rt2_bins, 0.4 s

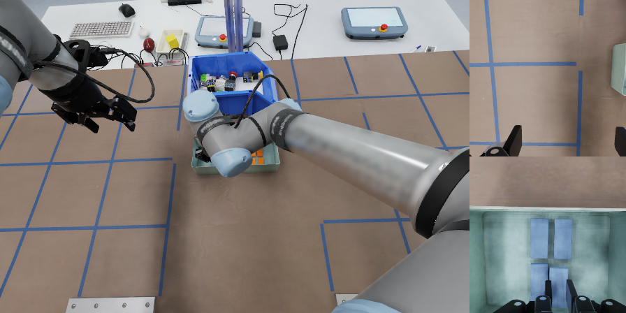R 517 71 30, 0 0 -100, 0 -100 0, 18. L 509 294 275, 0 0 -100, -2 -100 0, 88. Camera 226 -14 696, 42 4 -91, -2 -100 -5

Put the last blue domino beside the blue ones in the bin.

0 128 128 128 128 128 128 255 128 128 128 128 128 128 1
